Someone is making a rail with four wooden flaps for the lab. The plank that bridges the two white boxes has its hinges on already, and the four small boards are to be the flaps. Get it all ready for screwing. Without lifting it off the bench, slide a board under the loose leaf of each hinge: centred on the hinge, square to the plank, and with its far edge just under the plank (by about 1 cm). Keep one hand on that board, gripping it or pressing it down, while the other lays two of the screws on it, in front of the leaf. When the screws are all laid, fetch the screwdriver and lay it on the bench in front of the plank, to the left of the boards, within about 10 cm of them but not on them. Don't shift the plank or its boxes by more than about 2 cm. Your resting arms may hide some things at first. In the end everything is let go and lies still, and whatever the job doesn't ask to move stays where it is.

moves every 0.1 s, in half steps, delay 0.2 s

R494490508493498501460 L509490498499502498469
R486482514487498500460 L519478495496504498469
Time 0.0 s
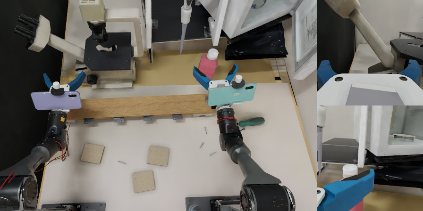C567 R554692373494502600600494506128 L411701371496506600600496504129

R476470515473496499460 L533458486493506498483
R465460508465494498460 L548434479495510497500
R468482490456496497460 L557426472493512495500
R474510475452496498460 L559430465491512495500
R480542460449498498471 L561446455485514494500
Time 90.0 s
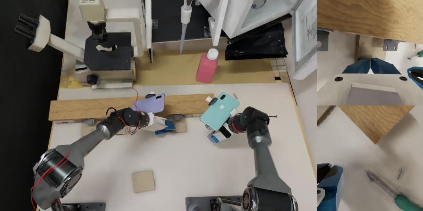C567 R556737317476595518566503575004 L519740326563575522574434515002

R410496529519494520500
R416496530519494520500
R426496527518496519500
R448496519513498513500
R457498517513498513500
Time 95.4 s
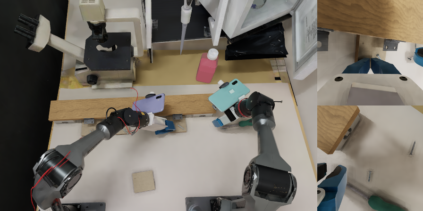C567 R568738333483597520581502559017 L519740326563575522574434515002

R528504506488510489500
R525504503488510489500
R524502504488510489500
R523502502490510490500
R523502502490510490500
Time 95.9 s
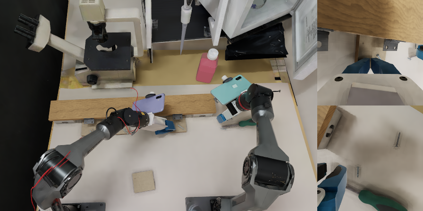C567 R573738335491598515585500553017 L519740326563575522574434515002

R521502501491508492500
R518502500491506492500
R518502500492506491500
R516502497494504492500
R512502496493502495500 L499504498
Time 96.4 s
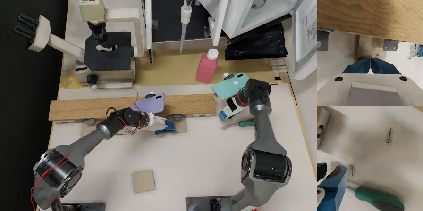C567 R575738337496599512588498548017 L519740326563575522574434515002

R509502492495500497500 L499504498
R508502494
R508502494
R508502494 L499504498
R506502495
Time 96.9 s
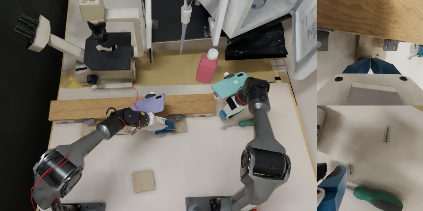C567 R576738337497599511588497547017 L519740326563575522574434515002

R505500496
hold
hold
hold
hold
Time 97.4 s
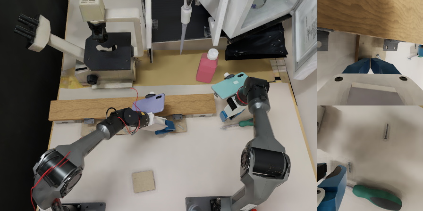C567 R577739336498600509588497547017 L519740326563575522574434515002

R508504504
R518508506497498500500
R529516510
R540520511494494499500
R535524508496494501500
R527524504496494501500
R514524501
R508526504
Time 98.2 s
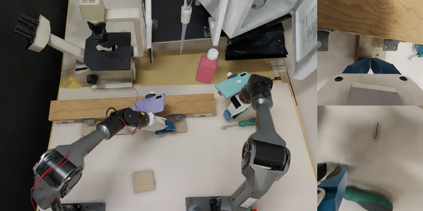C567 R582743338498600506587499549017 L519740326563575522574434515002

R504520505
R503518503
R504514502
R504514502
R503514503503500500495
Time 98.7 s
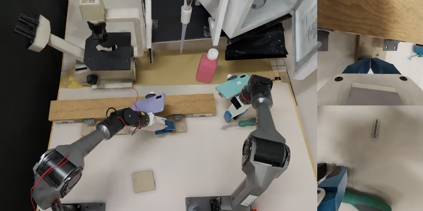C567 R582745338498600504587500549017 L519740326563575522574434515002

R503514503503500500495
R504514502502500499495
R500514500500500500495
R500514500501500502495
R499512498501500502495
R499512498500500500495
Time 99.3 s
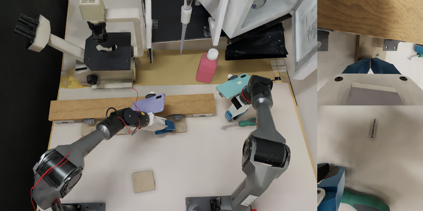C567 R583745338498600505587499549006 L519740326563575522574434515002

R500512500
R500512500
R499512498
R500494500500500500508
R500474503
R498464501503500500500
R500458503507500499500
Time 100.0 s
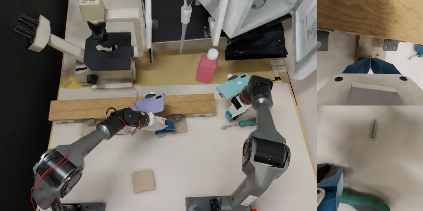C567 R583745339498600506587499549003 L519740326563575522574434515002

R499466498507500499500
R500476500
R500486497
R499492496
R499492496
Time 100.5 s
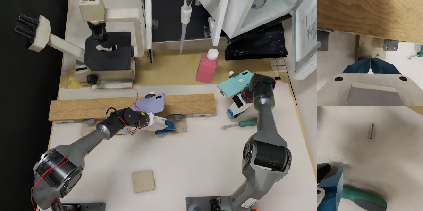C567 R583741339499600508587497549003 L519740326563575522574434515002

R500490497
R500490500
R500494500
hold
hold
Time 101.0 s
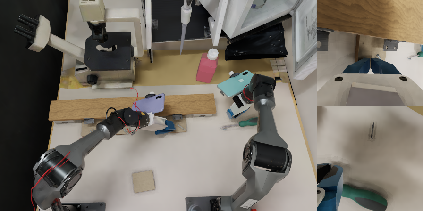C567 R583740339499600509587496549003 L519740326563575522574434515002

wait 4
R491498495503496503500
R480498488504494505500
R456500474506490511500
R438502465510486515500
R426502463514482517500
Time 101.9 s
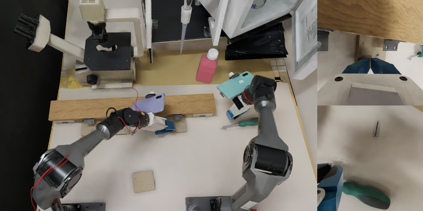C567 R581739336496600509586499551003 L519740326563575522574434515002

R423500465517480517500
R423498465518480516500 L499504498
R420498465518480516500
R419498468518480516500
R419500470518482516500
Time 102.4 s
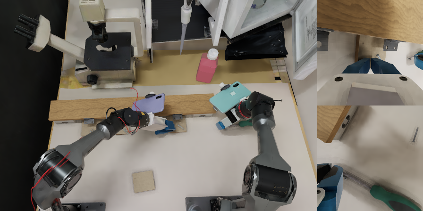C567 R566738325483597517580504560003 L519740326563575522574434515002

R416498486518482516500
R412498500518482516500
R411496511520484515500
R409496515520484515500
R413496517520484515500
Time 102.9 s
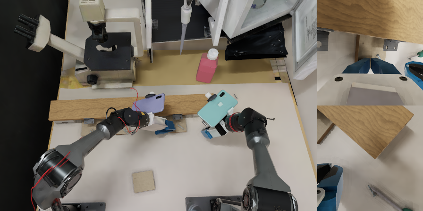C567 R549737321469592524571505571003 L519740326563575522574434515002

R421494518519486513500
R446496513515490509500
R455498511515492509500
R459500510515490509500 L499504498
R466500509513492507500
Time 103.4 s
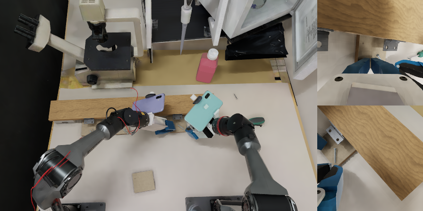C567 R535736322458586530564504577003 L519740326563575522574434515002

R470502511512492506500
R476506512512494506500
R480508511508496504500
R485512510505498503500
R489518509
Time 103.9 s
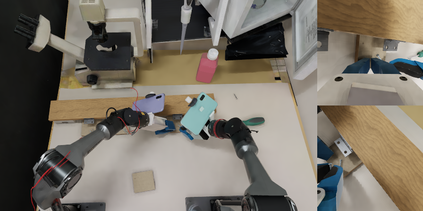C567 R529736324452581534559501581003 L519740326563575522574434515002

R492524509
R495522507
R495520504
R497520503
R498518501
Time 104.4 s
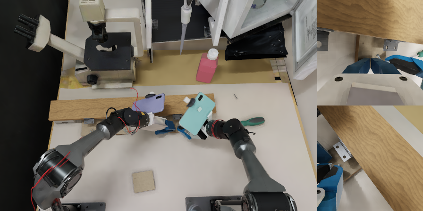C567 R527738325451580536559500581003 L519740326563575522574434515002

R500516500
R500512500
R500512500
R500512500499500498514
R500512500499500498506
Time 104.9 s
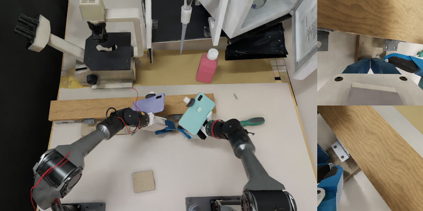C567 R527739326451580536559499581003 L519740326563575522574434515002

R500510500
R500506500
L499504498
hold
hold
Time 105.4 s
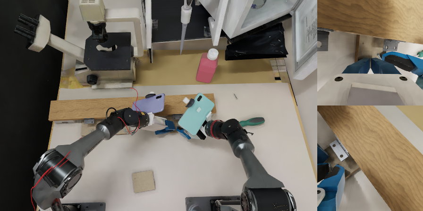C567 R527740326452580536559499581009 L519740326563575522574434515002

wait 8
R506492498499502498500 L493482498499500506500
R513484494499504498500 L489460499499500508500
R536476494497508497500 L480448488500500516500
R554468497497510497500 L475436476504500520500
R575472506497514497500 L475438456505500522500
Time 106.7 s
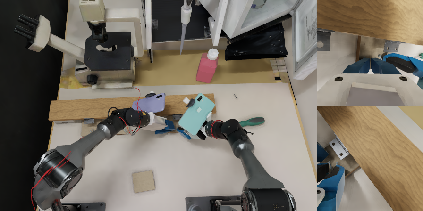C567 R529740325453581535560500580009 L517740326558579522577439516002

R584476514499514496500 L480440441505498519500
R588480516499514496500 L481448433505496519500
R588482516499512496500 L478462425505496519500
R589484515499512496500 L474468423505494522540
R588488513498512494500 L471470423505494522540
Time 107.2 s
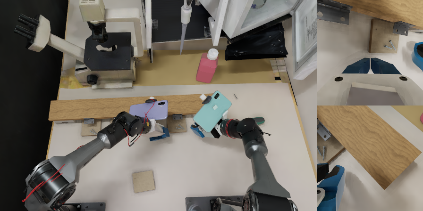C567 R545736327459582539569500573009 L510737314541588522588455515002

R590488512496512495500 L473468429505494522540
R590488512496512495500 L473468432506494521540
R590488512496512495500 L476470442506494521540
R590490512498510494500 L480470450506494521531
R580490520496510495500 L483468460504494520516
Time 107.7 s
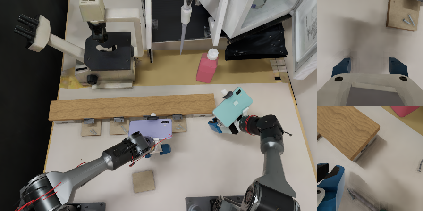C567 R563734331465584541576500565009 L504738299523594525595473515082

R572490531496512495500 L489464468505492519505
R555490551497514497500 L494468474505492519500
R542492564497516497500 L493472475505494522500
R535492575497516497509 L494474479504494517500
R532492580497516497509 L496472485504494512500
